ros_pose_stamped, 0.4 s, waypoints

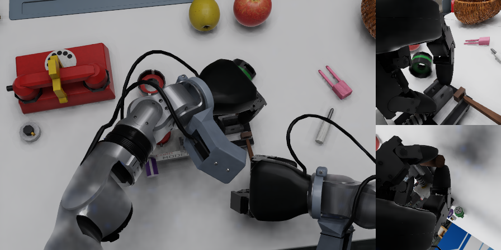R 197 -99 39, 41 3 -91, -12 99 -2, 15, tips 5 73 125, 4 95 121, -41 42 60. L 309 -64 55, -11 -6 -99, -29 96 -2, 25, tips 6 -67 119, 1 -107 125, -40 -49 61. Camera 54 30 776, 34 -3 -94, -8 -100 0
right_pose: {position: {x: 0.1968, y: -0.0995, z: 0.0394}, orientation: {x: -0.060, y: 0.976, z: 0.003, w: 0.209}}
right_gripper: {position: 0.0146}
right_thumb: {thumb_x: 0.0053, thumb_y: 0.0732, thumb_z: 0.1255}
right_index: {index_x: 0.0042, index_y: 0.0949, index_z: 0.1207}
right_middle: {middle_x: -0.0409, middle_y: 0.0418, middle_z: 0.0598}
left_pose: {position: {x: 0.3085, y: -0.0643, z: 0.0551}, orientation: {x: 0.148, y: -0.987, z: 0.020, w: 0.057}}
left_gripper: {position: 0.0253}
left_thumb: {thumb_x: 0.0058, thumb_y: -0.0673, thumb_z: 0.1188}
left_index: {index_x: 0.0014, index_y: -0.1072, index_z: 0.1252}
left_middle: {middle_x: -0.0396, middle_y: -0.0488, middle_z: 0.0606}

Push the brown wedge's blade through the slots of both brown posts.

right_pose: {position: {x: 0.2026, y: -0.0993, z: 0.0398}, orientation: {x: -0.066, y: 0.975, z: -0.001, w: 0.213}}
right_gripper: {position: 0.0000}
right_thumb: {thumb_x: 0.0053, thumb_y: 0.0733, thumb_z: 0.1254}
right_index: {index_x: 0.0041, index_y: 0.0952, index_z: 0.1208}
left_pose: {position: {x: 0.3085, y: -0.0644, z: 0.0551}, orientation: {x: 0.148, y: -0.987, z: 0.021, w: 0.057}}
left_gripper: {position: 0.0097}
left_thumb: {thumb_x: 0.0057, thumb_y: -0.0672, thumb_z: 0.1188}
left_index: {index_x: 0.0013, index_y: -0.1074, index_z: 0.1253}
left_middle: {middle_x: -0.0396, middle_y: -0.0488, middle_z: 0.0605}
